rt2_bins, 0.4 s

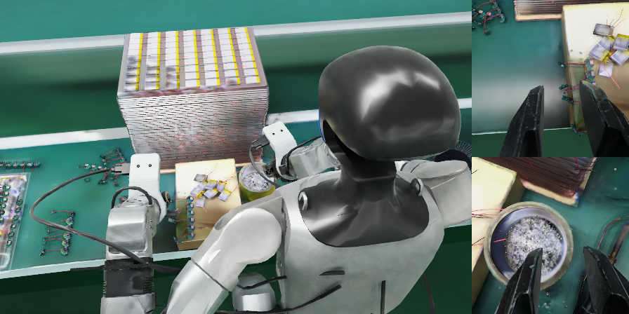R 243 43 81, 55 21 -81, 36 -93 0, 31. L 154 292 141, 66 -4 -75, -6 -100 0, 25. Camera -217 184 723, 61 -8 -79, -12 -99 0

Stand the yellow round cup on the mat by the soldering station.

0 132 126 124 126 132 129 162 128 128 128 128 128 128 177
